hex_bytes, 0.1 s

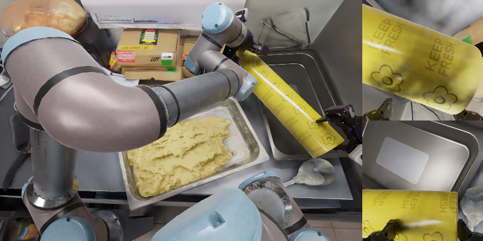R 431 555 217, -17 94 29, 45 33 -83, 88. L 268 554 569, 61 71 35, -67 23 70, 87. Camera 769, -2 90 44, 100 3 0

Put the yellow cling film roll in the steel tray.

8088048037FF80E82700A7D77E883481A811818050
